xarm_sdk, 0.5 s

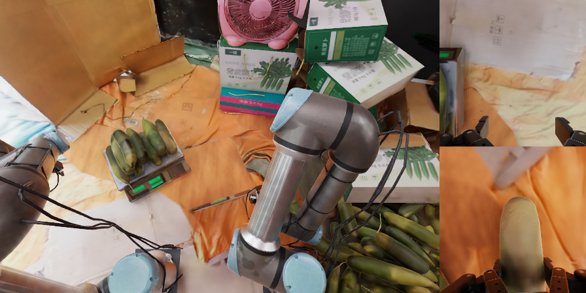R 274 -191 39, 0 0 -100, 25 97 0, 55. L 325 661 260, 0 0 -100, -52 86 -1, 87. Camera 26 -18 1126, 45 2 -89, 0 -100 -2
right.set_servo_cartesian([273.9, -191.0, 38.5, 180.0, -0.3, 165.8])
right.set_gripper_position(535)
left.set_servo_cartesian([324.6, 661.5, 260.2, -179.7, 0.1, -148.8])
left.set_gripper_position(844)

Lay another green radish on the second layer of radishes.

right.set_servo_cartesian([315.5, -104.1, 166.8, 179.9, -0.3, 173.0])
right.set_gripper_position(140)
left.set_servo_cartesian([324.7, 661.4, 260.2, -179.7, 0.1, -148.8])
left.set_gripper_position(849)
